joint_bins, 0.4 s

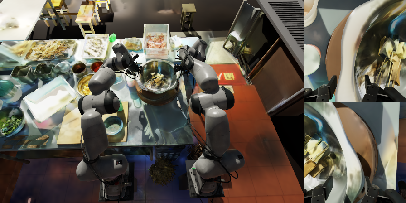R joints 13 45 -17 -71 35 109 -10, 743 -193 193, -1 36 -93, -5 -93 -36, 61. L joints 8 47 -22 -71 -5 120 -2, 757 141 182, 4 -36 -93, -5 -93 35, 56. Camera -122 49 1249, 50 -1 -87, -3 -100 0

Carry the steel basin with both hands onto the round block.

118 122 126 152 123 98 133 254 135 113 127 138 125 103 130 254
